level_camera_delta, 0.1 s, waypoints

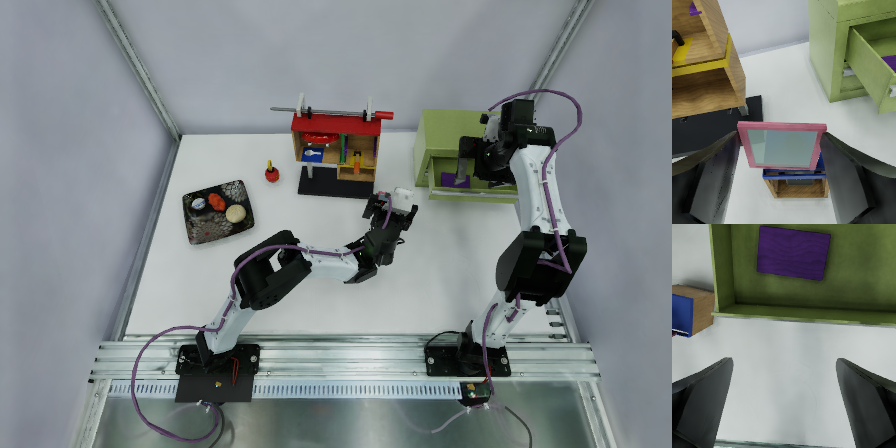R 340 736 569, -8 87 49, 99 12 -4, 88. L 132 795 550, 23 -1 97, 97 12 -22, 67. Camera 951, -1 86 51, 100 1 0

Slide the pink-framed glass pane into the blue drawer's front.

R503493508502503500501 L509498495502500499459
